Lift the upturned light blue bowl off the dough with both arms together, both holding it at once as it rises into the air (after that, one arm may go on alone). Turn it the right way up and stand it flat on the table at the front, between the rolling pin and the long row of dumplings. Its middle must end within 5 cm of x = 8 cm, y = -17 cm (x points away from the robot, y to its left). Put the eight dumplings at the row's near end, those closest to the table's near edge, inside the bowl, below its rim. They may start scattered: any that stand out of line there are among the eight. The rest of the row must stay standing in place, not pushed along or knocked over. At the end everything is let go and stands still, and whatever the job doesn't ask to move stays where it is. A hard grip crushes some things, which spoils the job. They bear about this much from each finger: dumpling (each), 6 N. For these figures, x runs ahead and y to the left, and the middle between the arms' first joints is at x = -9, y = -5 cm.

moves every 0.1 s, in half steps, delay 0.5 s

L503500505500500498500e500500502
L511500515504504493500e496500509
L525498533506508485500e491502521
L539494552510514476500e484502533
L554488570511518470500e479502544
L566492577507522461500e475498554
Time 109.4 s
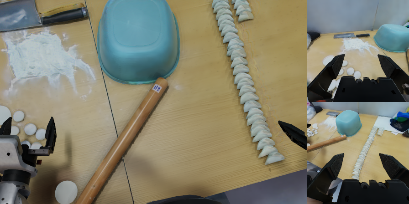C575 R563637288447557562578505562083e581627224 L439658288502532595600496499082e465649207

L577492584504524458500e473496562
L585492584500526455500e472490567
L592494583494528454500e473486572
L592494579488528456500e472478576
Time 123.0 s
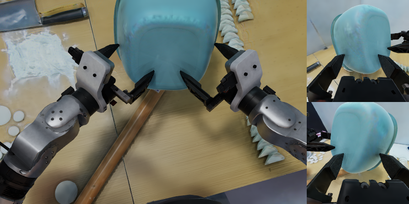C575 R519636310434524572574506566084e585622247 L495635309564528571576491435082e438625239

R498496467517498488500 L527496473521504509500
R499500467517500488500e508482481 L527498473521504509500
R502506464516502485500e509480479 L530500470521504509500
R500508465515500487500 L529498472521504507500
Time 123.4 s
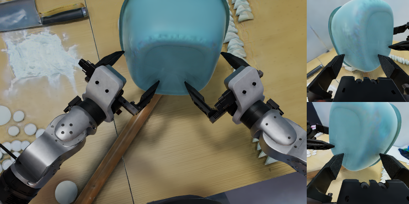C575 R522637306439525575576493564084e586621242 L497636306563528573575505434082e438626237

R500508465515502489500 L529498474521502505500
R502510466515504489500 L529500474521502505500
R502512464515504487500 L529502472523502505500
R499512467515504489500e500496484 L527500473521502505500
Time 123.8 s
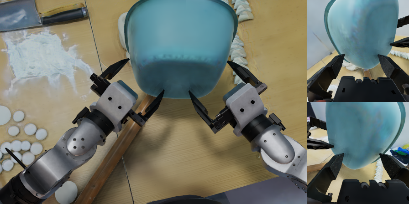C575 R525638302445524580577479560084e587619238 L500639302560527576574518435082e438628235

R499514467514504491500e499498485 L527502473522500503500
R502518466512504491500 L527504473522500503500
R504522464512506491500 L529506472522500501500
R504520466512506491500 L529504474522500501500
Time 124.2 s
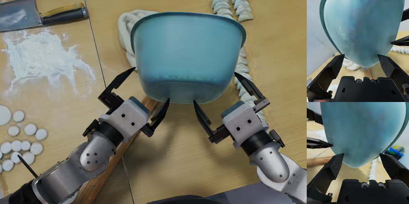C575 R528641298452521585579467552084e587618234 L502642299557524579573530439082e439630233

R501522467512506491500 L529508474520500501500
R501524467512506491500 L526510475520500501500
R502528466512506493500 L527514473520500501500
R502528466510506492500 L529514472520500501500
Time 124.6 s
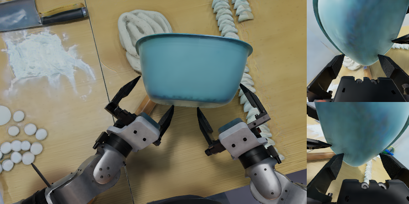C575 R530643295461515591579455542084e586620230 L505645296552518583572542445082e441634231

R499522471505502495500 L524508477515502499500
R499522471505500495500 L524510477513502499500
R499526469505500497500 L524514475511502496500
R499530467505502497500 L527518471511502496500
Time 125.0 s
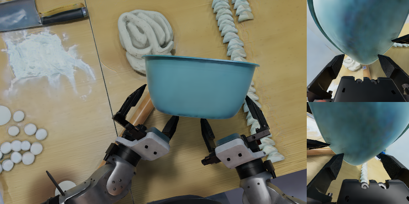C575 R533646292469509594579448531084e585622226 L507648294549511586573550452082e443637230

R499532467505502497500 L527520471511504496500
R499530467503502495500 L527518471511504496500
R499532467 L525520473509504496500
R497534469499498498500 L525522471507506497500
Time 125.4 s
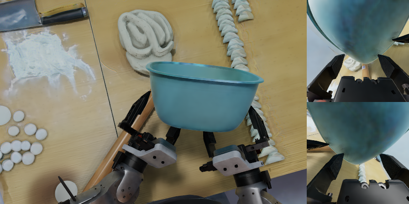C575 R535649289474503597579443523084e583625224 L509651292546505588572556459082e446640229

R495536468 L523526472505508497500
R495538468498496500500 L523526472505508497500
R495536468498496500500 L523526472503506495500
R490536471 L525526473501506494500
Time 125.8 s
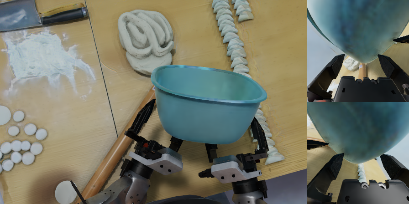C575 R537653286481499598578439515084e580628221 L512655289544500590573559464082e449642227

R486538474496494501500 L524528475501506494500
R483540476494492501500 L524530475501508496500
R482542473493492503500 L527530473499510496500
R480540473493490503500 L529528472499510496500
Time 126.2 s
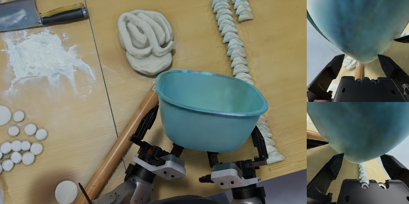C575 R539658284483497598578438512084e579629221 L513659288545498589572561466082e451644227

R485530468491488502500 L517518471496512493500
R490520465489486504500 L505508468494514492500
R491512467489486504500 L501502469494514492500
R490516463485488505500 L497502469487510493500
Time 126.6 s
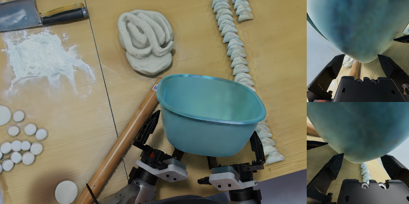C575 R540664283485496599578438509084e576632221 L514666287544497590572561467082e454645227

R490520457480488506500 L494506466481506494500
R489520458480490506500 L493506468481504495500
R489518458476488505500 L491512467478506499500
R488520456472488506500 L487514466473508500500
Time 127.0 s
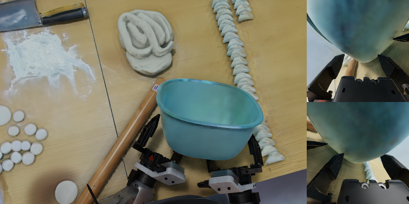C575 R539666282483497598578439511084e576633221 L514668285547498588571561464082e454645226

R489518460476488505500 L491512469480506499500
R489516460476490507500 L493508470478504499500
R487518458472488506500 L491510467473506500500
R485518451467488509500 L488510462467508499500
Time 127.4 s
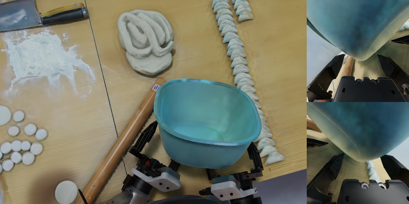C575 R538668278478503597579442520084e577631221 L512669280551506586570556455082e450643224

R485518451467488511500 L488512462466508498500
R490516455465488508500 L489508467467508499500
R492514457465486508500 L488508471467508501500
R503512462470482503500 L486504480476514505500
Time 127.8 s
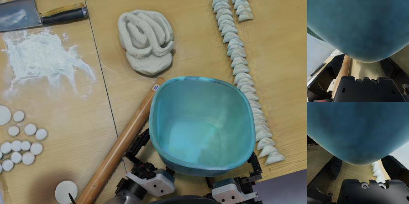C575 R537670275472512595579447530083e579629220 L510671277553517583567551447082e446641223

R511512463474476496500 L482500490484522509500
R514508464477472493500 L479500491489526510500
R516506469479474491500 L479498491489526510500
R515504471481474492500 L483496492492526508500
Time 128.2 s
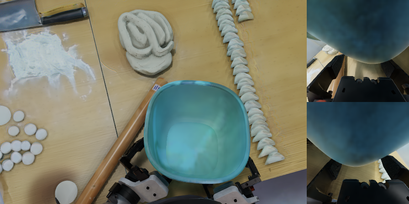C575 R535671270464525590578456543083e582625221 L508673271558533575563540434082e441636221

R517506471481474492500 L483496494494526509500
R519504470481474492500 L481496495496526509500
R521502472483474492500 L476496497496526509500
R523492472487484495500 L473486500497516505500
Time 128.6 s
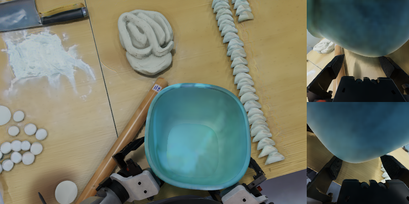C575 R536672267453536580569459559083e586618225 L505673269564544563551536422082e437631223

R526482475490492498500 L472474504
R527482480492500500500 L470470505500496498500
R524482487493504503500 L474466504501494496500
R526488487491506502500 L474468504501492496500
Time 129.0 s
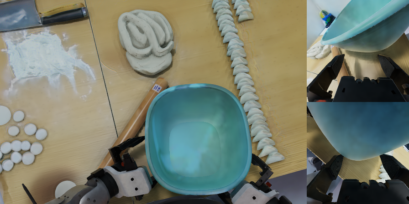C575 R539672265441544567554460574083e589611231 L502673267572551547532535412082e434624225

R528490486489506502500 L472470504499492496500
R530490486489506502500 L472470504501492494500
R529490488489506502500 L472470504501492494500
R526496486492504500500 L479476503501494496500
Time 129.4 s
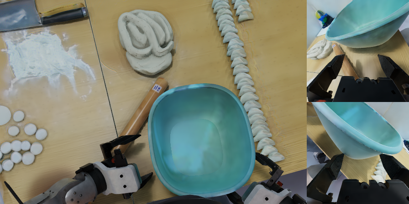C575 R542668264439545565552461576083e590605235 L497669267573553544530533411082e431619224

R526496487490506500500 L479478503497492493500
R527496488489508502500 L476476505497488493500
R529494488487508503500 L470472507497486493500
R531494489487510503500 L470472505496484493500
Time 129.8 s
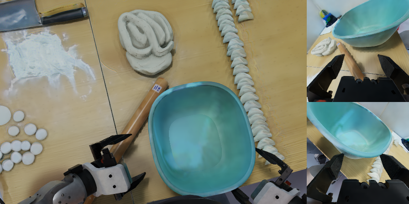C575 R545665265439545565554463576083e590602237 L494665267572552546533532411082e430615222

R531494489485508503500 L470474503494484490500
R529494488487508501500 L473476502496486491500
R529496490487508503500 L472478504496486491500
R529498490487510503500 L472480504496484493500
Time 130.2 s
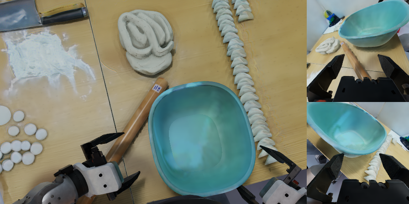C575 R548663265440544566557467575083e590600239 L490661268571551548538529412082e429610220

R527498490485510503500 L472482504494484492500
R526500486485508501500 L475482502496484493500
R524500483485508501500 L477484503496486493500
R524502485485506501500 L479486503495488495500
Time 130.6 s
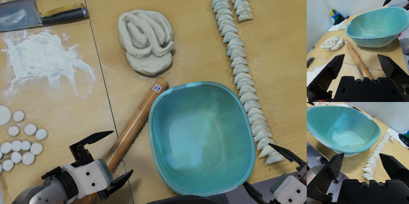C575 R551661266440545567561471574083e589598240 L487657268571549551544525414082e429606218

R522502485486506499500 L479488503497488495500
R520504484488504497500 L483492504499490498500
R519504482488504499500 L483492504499490498500
R520504484490506500500 L483492504499490498500
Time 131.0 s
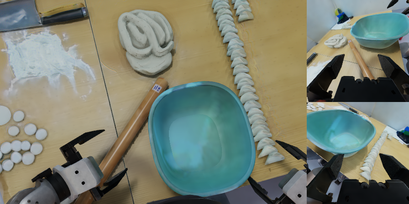C575 R553659268442544568565475572083e589597241 L484654269569548554551520417082e429603216

R520506484488506499500 L481492504499490498500
R518506484488504497500 L481492502499490498500
R518506484488504497500 L481494502497490497500
R518504484488504497500 L481494502497490497500
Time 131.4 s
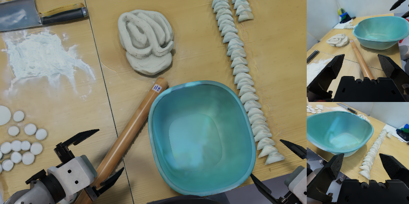C575 R555658268442545568567479571083e589596242 L482652269568547556555517418082e429601215

R519506482488504499500 L481494502497490497500
R519506482488504499500 L481494502498490500500
R520506484488506499500 L481494502496490499500
R520506484488506497500 L481494502496490499500
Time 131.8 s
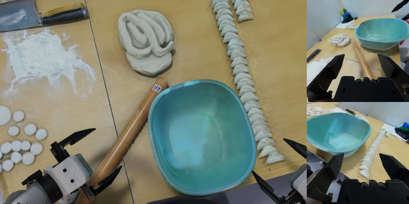C575 R556657269443544569569481569083e589595243 L481650269567546558558515420082e429599214

R520506484488504497500 L481494502497490497500
R519506482488504497500 L481492504499490498500
R519506482488504497500 L483494504499490498500
R517506481489502495500 L483498502500492502500
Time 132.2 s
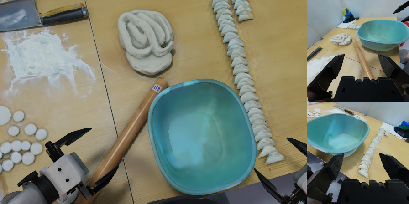C575 R557656269444544570571483568083e589595243 L479649270567546559561512422082e430598213

R514508483489502495500 L487500501500494502500
R513510480489500495500 L488502499
R513510480491502496500 L487502501
R512510482491500496500 L487502501
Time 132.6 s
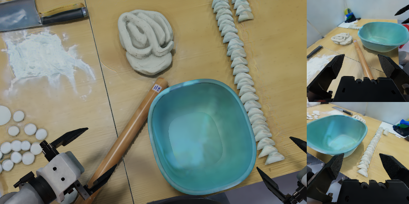C575 R558655270445544571574486566083e589595243 L478647270565545560564509424082e430596213

R512510482491500494500 L489502502
R509508486493500496500 L493502503
R506504491 L496502501
R503502495
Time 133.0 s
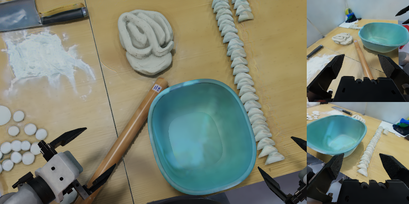C575 R559655270445545570574487566083e588594244 L478647270565546561565509424082e430596212

R501502496
hold
hold
hold
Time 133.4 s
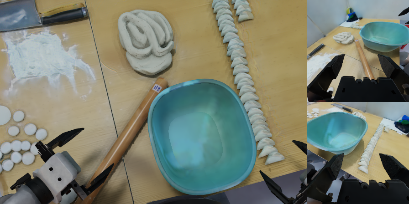C575 R560656268445548569573488567083e588594244 L477647270564546562566509425082e430596212

R506506501500506498500e501502494
R517522506497520497500e504510484
R531542509490538498500e507522471
R539560507482554500500e509530463
R540570495474558504500e507534461
R532568487473552508500e504532464
